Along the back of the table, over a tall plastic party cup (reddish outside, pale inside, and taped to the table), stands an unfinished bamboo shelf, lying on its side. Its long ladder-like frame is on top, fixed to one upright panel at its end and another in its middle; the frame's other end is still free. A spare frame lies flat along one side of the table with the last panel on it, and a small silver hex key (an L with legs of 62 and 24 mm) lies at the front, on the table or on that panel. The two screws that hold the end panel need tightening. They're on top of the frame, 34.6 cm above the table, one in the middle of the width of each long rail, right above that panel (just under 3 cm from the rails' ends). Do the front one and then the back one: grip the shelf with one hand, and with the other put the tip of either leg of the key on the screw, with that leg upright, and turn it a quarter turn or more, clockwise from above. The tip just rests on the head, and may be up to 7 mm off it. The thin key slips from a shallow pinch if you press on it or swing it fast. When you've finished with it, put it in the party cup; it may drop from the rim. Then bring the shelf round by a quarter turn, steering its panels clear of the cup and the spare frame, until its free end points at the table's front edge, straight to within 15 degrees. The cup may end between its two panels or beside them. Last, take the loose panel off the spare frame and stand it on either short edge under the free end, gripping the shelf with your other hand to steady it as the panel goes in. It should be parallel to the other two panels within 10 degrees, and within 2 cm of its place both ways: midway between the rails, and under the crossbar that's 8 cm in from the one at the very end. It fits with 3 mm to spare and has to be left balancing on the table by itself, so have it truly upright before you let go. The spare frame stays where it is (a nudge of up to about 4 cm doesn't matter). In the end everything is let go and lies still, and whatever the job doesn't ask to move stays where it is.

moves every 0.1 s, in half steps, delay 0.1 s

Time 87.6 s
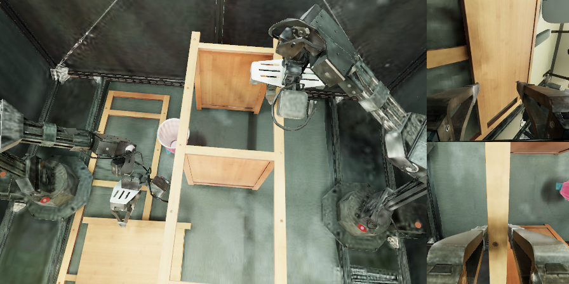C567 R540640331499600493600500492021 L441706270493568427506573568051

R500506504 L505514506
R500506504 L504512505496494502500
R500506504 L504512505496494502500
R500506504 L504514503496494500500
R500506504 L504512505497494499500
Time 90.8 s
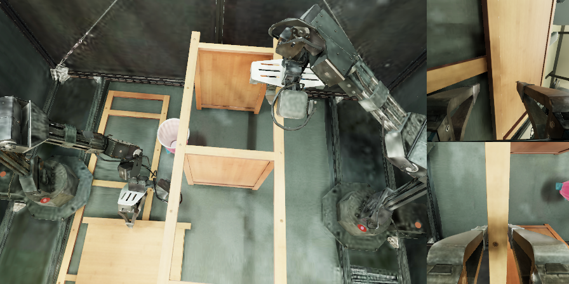C567 R540640331499600493600500492021 L444716271495568427508573568051

R502508504 L495506503497494504500
R502508504 L493508503497494504500
R501508502 L495506503499494503500
R501508502 L495506503499494503500
R501508502 L495506503497494504500
R501508502 L495506503497494504500
R501508502 L495506503499494503500
R501510502 L495506503499494503500
R501508502 L495506503497494504500
R501508502 L495506503497494504500
R501508502 L495506503499494503500
R501508502 L495504503499494503500
R501508502 L494504501499494503500
R501508502 L494502496499494503500
R501508502 L495502489499494503500
R501508502 L493502481
R501508502 L491502476
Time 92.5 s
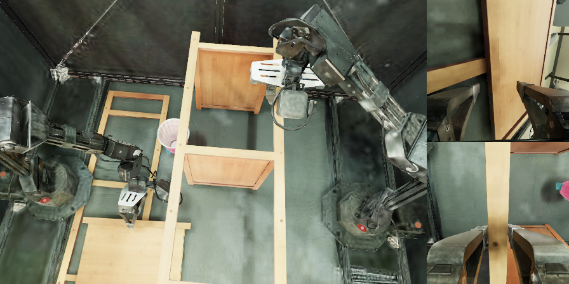C567 R540640331499600493600500492021 L444716270495568427507573568051

R501508502 L491502476
R501508502 L492502477497494504500
R501508502 L491494486493494503460
R501508502 L491488495488496503460
R501508502 L494478501484494503464
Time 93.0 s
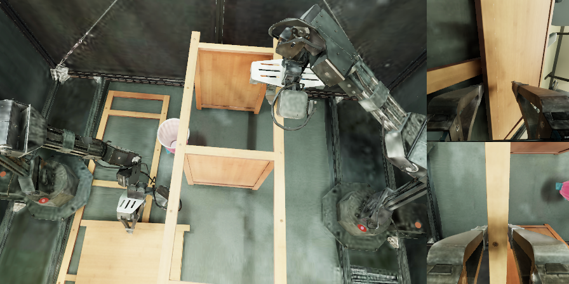C567 R540640331499600493600500492021 L443715266495567426507574567028

R501508502 L497470504478494501482
R501508502 L501468506477494502485
R501508502 L503468505477494502486
R501508502 L504468505476494500487
R501508502 L506468504476494500488
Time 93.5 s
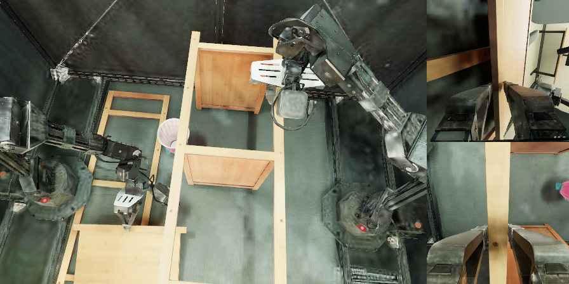C567 R540640331499600493600500492021 L442709265492557418506582556014

R502508504 L508468503476492500489
R502508504 L507470501476492500490
R501508502 L506470499476492500490
R501508502 L506470499476494500490
R501508502 L508462498480494500491
